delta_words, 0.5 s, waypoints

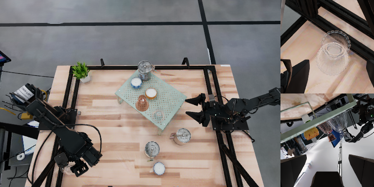R 224 718 263, -98 5 18, -19 -44 -88, 80. L -336 812 21, -50 78 -39, -61 0 79, 58. Camera 934, 0 91 42, 100 0 0

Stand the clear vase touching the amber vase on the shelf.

R tipaway 0 L left 23 down 39 near 23 tipaway 0 open 1
